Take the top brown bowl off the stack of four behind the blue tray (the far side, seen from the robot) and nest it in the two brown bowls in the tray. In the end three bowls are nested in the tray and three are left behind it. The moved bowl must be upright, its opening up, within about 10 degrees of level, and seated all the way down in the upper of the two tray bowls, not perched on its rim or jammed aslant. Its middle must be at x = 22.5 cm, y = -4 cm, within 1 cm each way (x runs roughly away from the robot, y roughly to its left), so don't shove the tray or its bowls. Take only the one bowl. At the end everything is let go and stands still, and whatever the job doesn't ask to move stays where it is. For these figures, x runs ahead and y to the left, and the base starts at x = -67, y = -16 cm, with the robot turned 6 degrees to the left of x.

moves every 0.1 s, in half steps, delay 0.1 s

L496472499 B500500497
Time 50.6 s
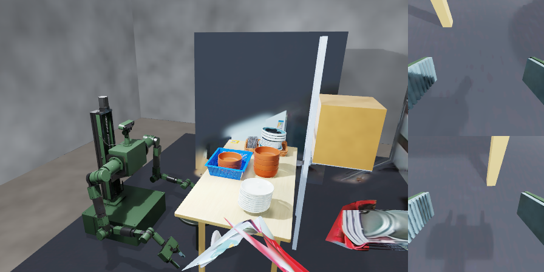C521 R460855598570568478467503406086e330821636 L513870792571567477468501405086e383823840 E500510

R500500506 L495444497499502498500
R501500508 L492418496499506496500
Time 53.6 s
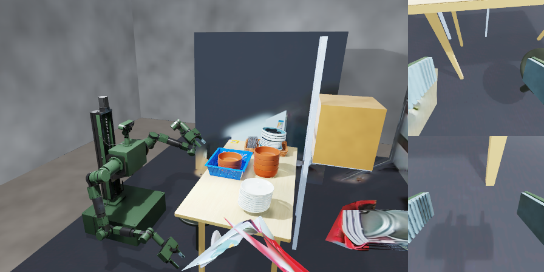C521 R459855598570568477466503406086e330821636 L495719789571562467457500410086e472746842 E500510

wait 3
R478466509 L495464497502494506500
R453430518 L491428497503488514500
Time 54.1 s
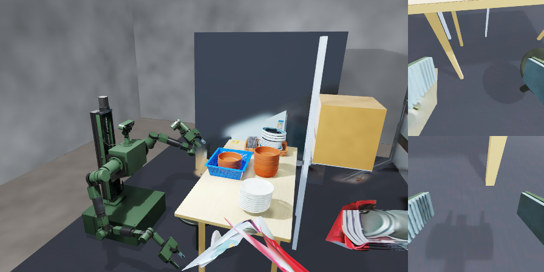C521 R459855598570568477466503406086e330821636 L495719789571562467457500410086e472746842 E500510

R447420518 L492418501497490509500e509388514
R470458510 L494450500502492506500e501428510
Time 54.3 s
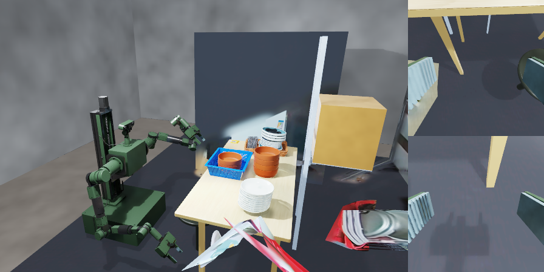C521 R455846600570568478467503406086e327821637 L494712789568567470461498408086e473733844 E500510

R470454510 L497456499497496505500
R475462508 L496462501499496504500
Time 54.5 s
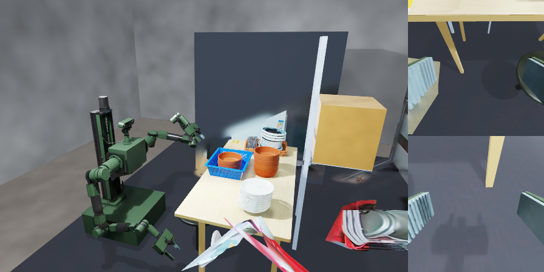C521 R452841601570567478467503406086e324818637 L493707789568568472464497407086e474725845 E500510

R492488503 L494478500508494506500
R475462508 L496462499500496506500
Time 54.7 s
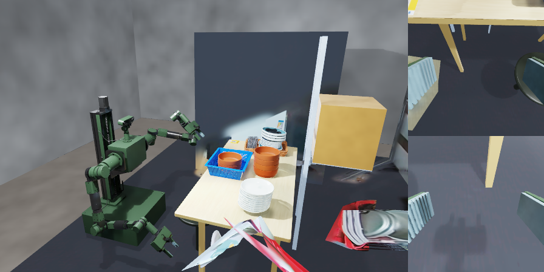C521 R449836602570567478467504406086e320812638 L493703789567570474466496406086e474719846 E500510

R476460510 L497464499500496506500
R493488504 L496480499506494506500
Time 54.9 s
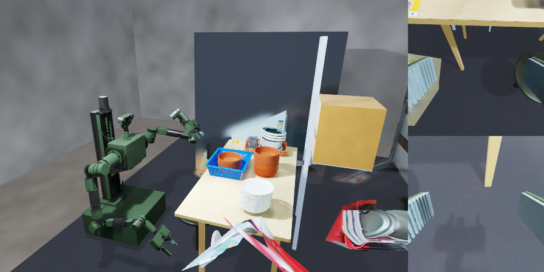C521 R446833603570568478467503406086e318807639 L492699789566571474468496405086e473714846 E500510

R475464508 L496464499497496505500
R475462508 L496464499499496504500
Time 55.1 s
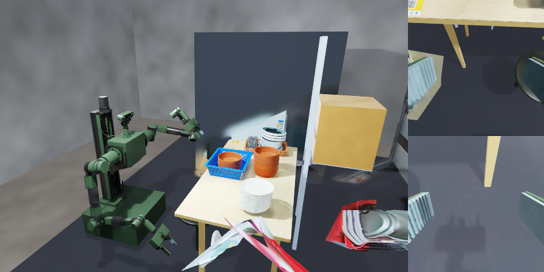C521 R445831604570568478467503406086e315803640 L492696789565573477470496405086e473709847 E500510

R493488504 L496480499506494506500
R475462508 L497464499498496507500
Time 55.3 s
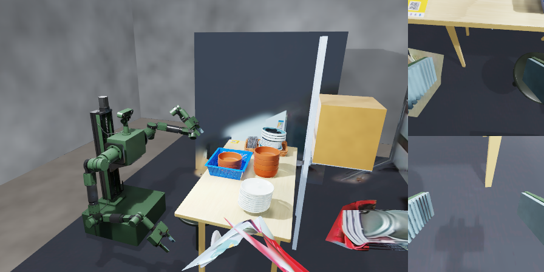C521 R443828604570568478467504406086e313798640 L491693789564574478472496404086e473704847 E500510

R475462508 L497464499499496504500
R492488503 L496482499506494504500
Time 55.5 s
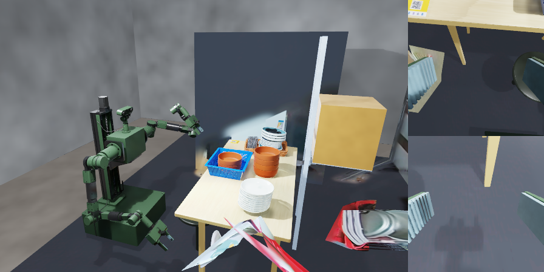C521 R440824606570568478467503406086e310793641 L491690789562576479474495404086e473699848 E500510

R475464508 L496464499497496505500
R475462508 L496464499500496506500
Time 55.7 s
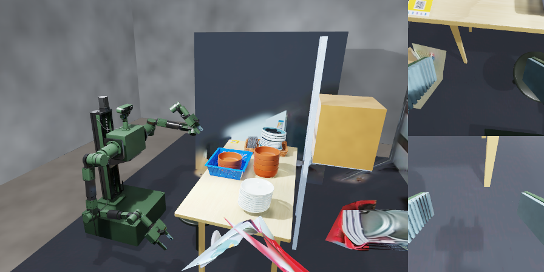C521 R439822606570568478467503406086e308789642 L491688789561577481476496403086e473694848 E500510

R492488503 L496480499506494504500
R475462508 L497462499497496505500
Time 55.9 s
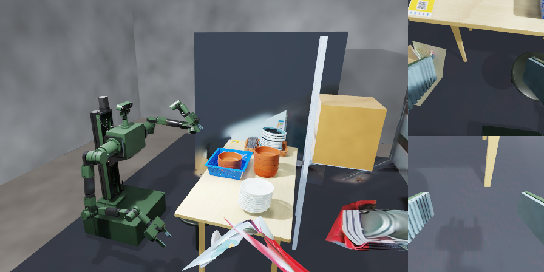C521 R437819607570568478467504406086e306784643 L490685789560578483478496403086e473690848 E500510

R475462508 L497464499500496506500
R492488503 L496482499508494504500
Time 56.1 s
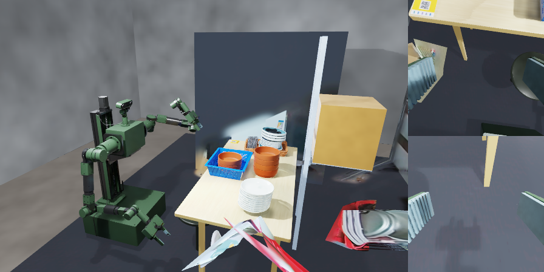C521 R435816608570568478467503406086e304779643 L490681789559579484479495402086e473685849 E500510

R475462508 L496464499497496505500
R476462510 L496464499498494507500
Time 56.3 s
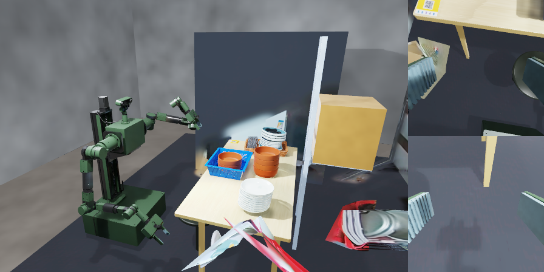C521 R433813608570568478467503406086e302774644 L489679789557581486482496402086e473680849 E500510

R492488503 L496480499506494504500
R475462508 L497462499497496505500
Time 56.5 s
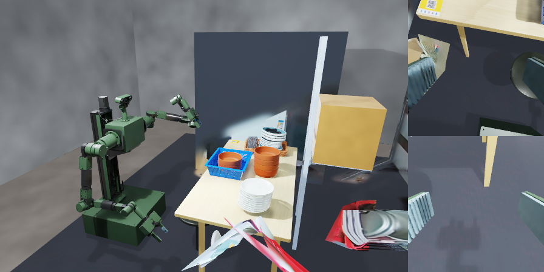C521 R431810609570568478467503406086e299769645 L489676789556582487484496401086e473676849 E500510

R476462510 L497464499500496506500
R491490503 L496482499508496504500
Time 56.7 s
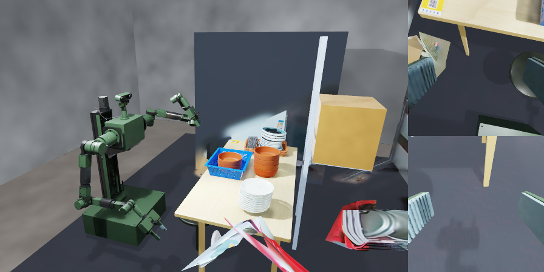C521 R429807610570568478467503406086e297765645 L489672789555583488486495401086e473672849 E500510

R475464508 L496464499497496505500
R478462509 L496464499500494506500
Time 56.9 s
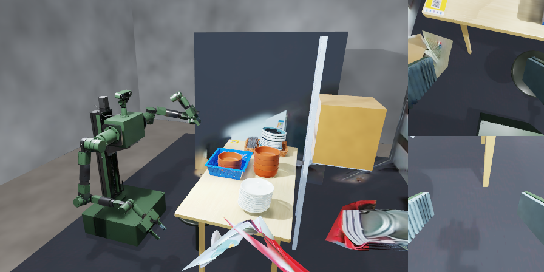C521 R427805610570568478467503406086e295760646 L488670789553584490487496401086e473667849 E500510

R492488503 L496482499508494504500
R475462508 L495464497498496507500
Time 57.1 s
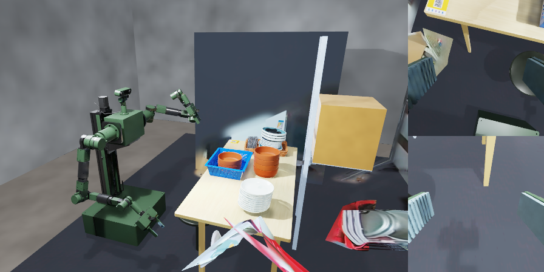C521 R425802611570568478467503406086e293756646 L488667789552585491489496401086e473663849 E500510

R476462510 L495460497503494508500
R468454511 L496454499496494508500
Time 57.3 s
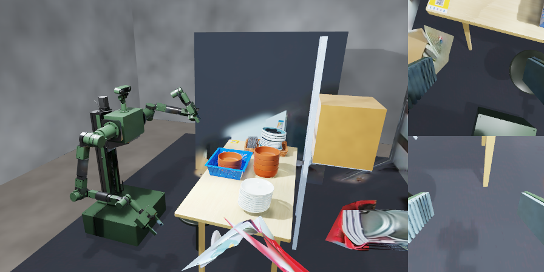C521 R423798612570568478467503406086e290750647 L487663789550586493492496400086e473658849 E500510

R475464508 L496462499500494506500
R493488504 L496480499509494503500
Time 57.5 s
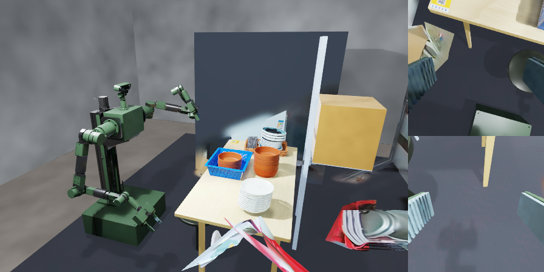C521 R420794613570568478467503406086e288744648 L487659789548588493494495400086e473653849 E500510

R475462508 L496462499500494506500
R476460510 L495458497503492508500
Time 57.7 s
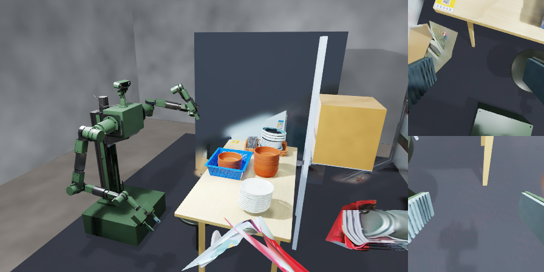C521 R418792613570568478467503406086e286739648 L486657789546589496497497400086e473648849 E500510

R468454513 L495456497496494508500
R475462508 L494462500500494506500
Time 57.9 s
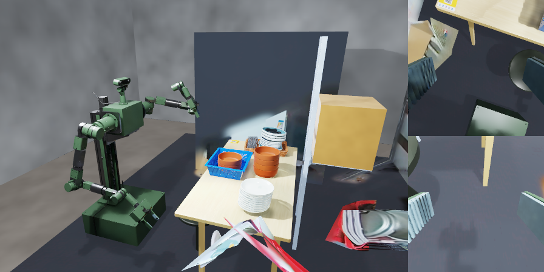C521 R416789614570568478467503406086e284735649 L486653789545589497499497400086e473644848 E500510

R492488503 L496478499509494503500
L497490499507498502500
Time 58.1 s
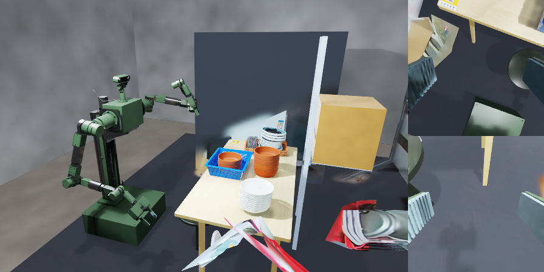C521 R413785615570568478467503406086e281728650 L485649789542591499502498400086e473638848 E500510

R500496500 L500496500
hold
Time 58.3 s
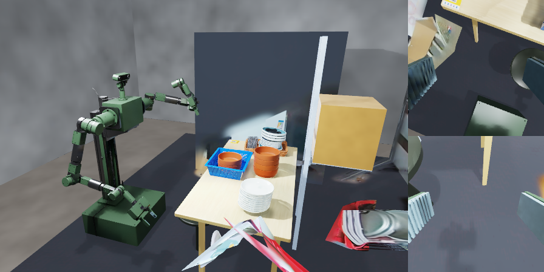C521 R413785615570568478466503406086e281725650 L485648789542591501502500400086e473635848 E500510

hold
B505500495
B510500490
B515500487
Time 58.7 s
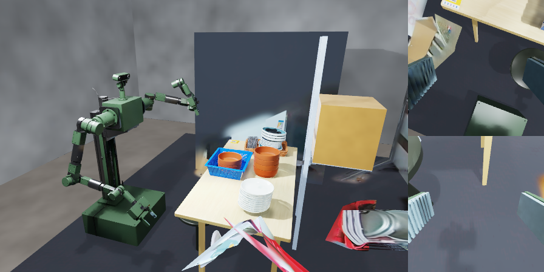C521 R413785615570568478466503406086e281725650 L485649788541591501502500400086e473635848 E500510

B518500484
B519501483
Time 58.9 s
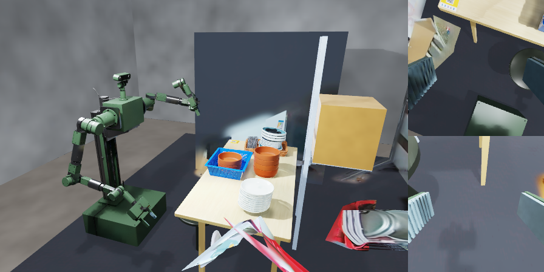C521 R412785613569568477465503406086e281725650 L488649785541591500501500400086e477636845 E500510

B519501483
B519501483
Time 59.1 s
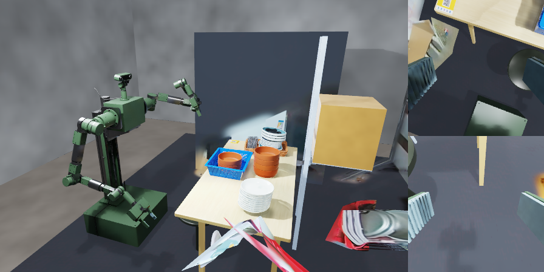C521 R413785611569568475463503407086e282725650 L490649782541591500499500400086e481636842 E500510

B519501483
B519501483
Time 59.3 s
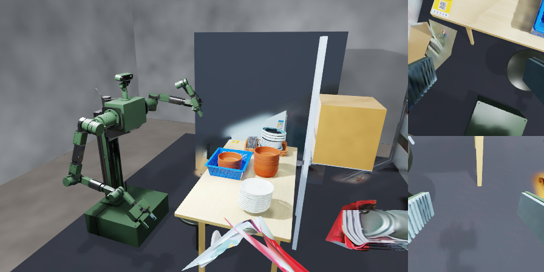C521 R413785609569568475462503407086e283725650 L493649779541591499498500400086e484636839 E500510

B519501483
B519501484
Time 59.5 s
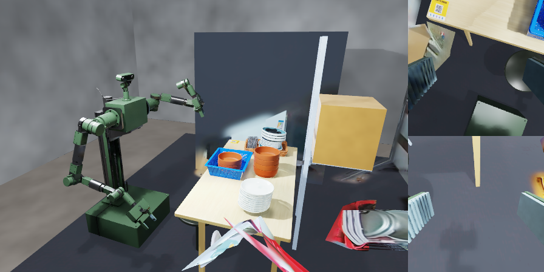C521 R413785607568568473460503408086e284725650 L496649775541591498496500400086e489636835 E500510

B519500483
B520500483
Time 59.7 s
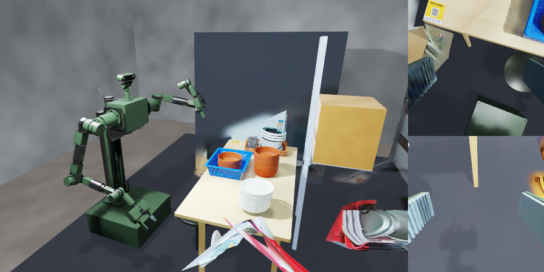C521 R413785605568568472459503409086e285725650 L499649772541591498494500400086e492636832 E500510

B520500483
B520500483
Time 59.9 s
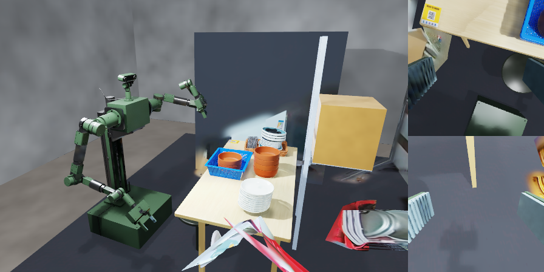C521 R413785603567568471458503410086e285725650 L502649768541591497493500400086e496636829 E500510

B520500483
B519500483
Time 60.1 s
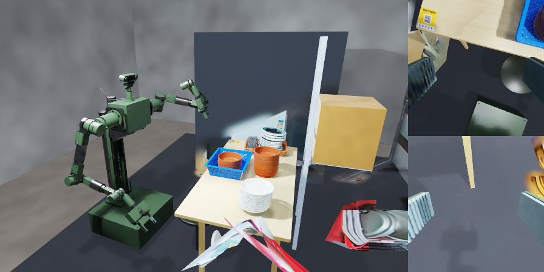C521 R413785601567568470456503410086e286725650 L504649766541591496491500400086e499636826 E500510

B519500483
B519500483
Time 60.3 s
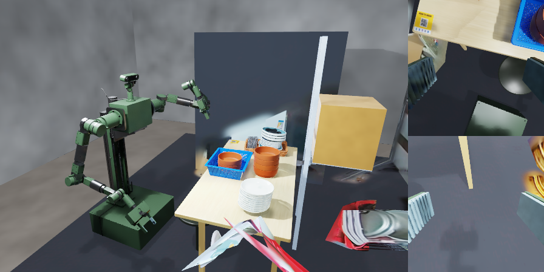C521 R413785598566568469455503411086e287725650 L507649761541591496489500401086e504636821 E500510

B519500483
B519500484
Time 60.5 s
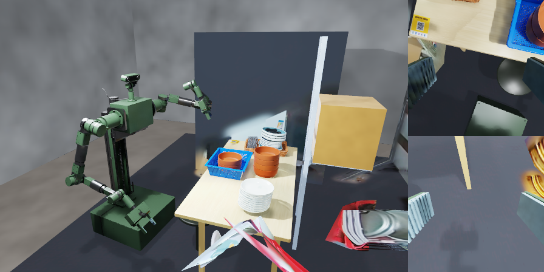C521 R413785596566568468453503412086e288725650 L510649757541591495488500401086e507636818 E500510

B520500484
B520500483
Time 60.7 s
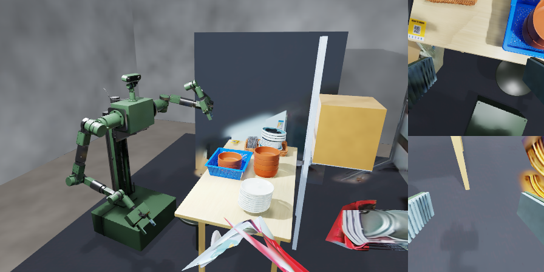C521 R413785594565568467452503413086e289725650 L512649754541591494486500401086e511636814 E500510

B520500483
B520500483
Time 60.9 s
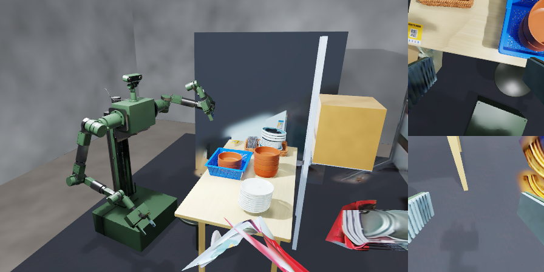C521 R413785592565568466450503413086e290725650 L515649750541591494485500401086e514636811 E500510

B519500483
B519499483
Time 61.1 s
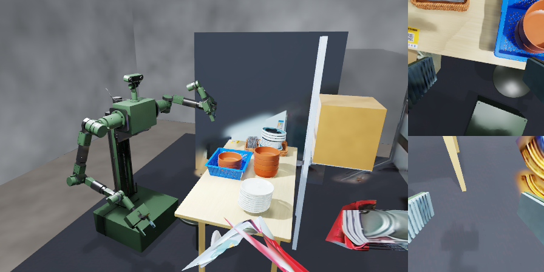C521 R413785590564568465449503414086e290725650 L518649746541591493483500401086e518636807 E500510

B519499483
B519500483
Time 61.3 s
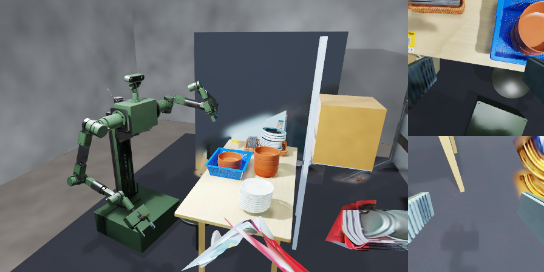C521 R413785588563568463447503415086e291725650 L520649742541591492481500402086e521636803 E500510

B519500483
B520500483
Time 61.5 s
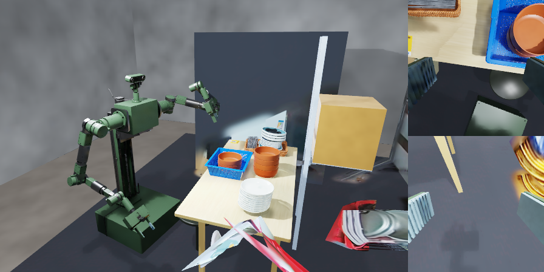C521 R412785586563568462446503416086e292725649 L522649739541591491480500402086e524636799 E500510

B520500483
B520500483
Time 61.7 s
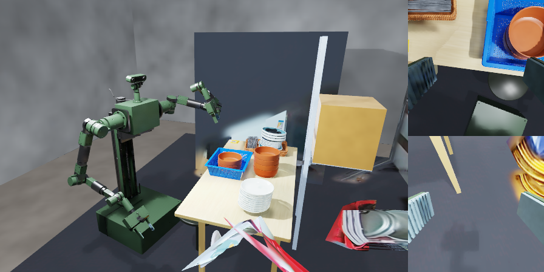C521 R412785584562568461445503417086e293725649 L524649735540591491478500402086e527636795 E500510

B520500483
B519500483
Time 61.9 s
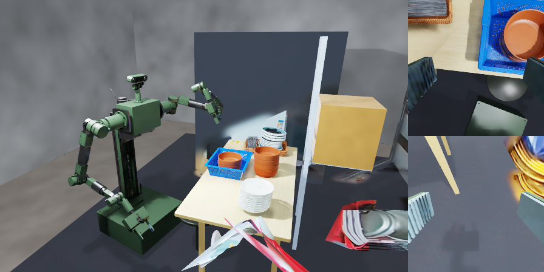C521 R412785582561568460443503418086e294725649 L526649731540591490476500403086e531636791 E500510

B519500484
B519500484
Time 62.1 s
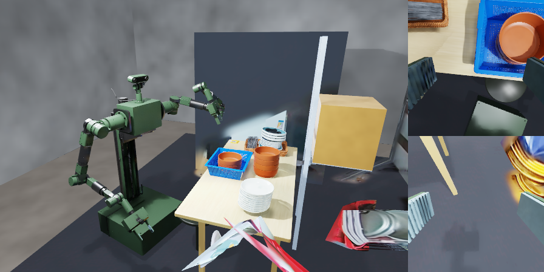C521 R411785579561568459442503419086e294725649 L529649727540591490475500403086e534636787 E500510

B519500483
B520500483
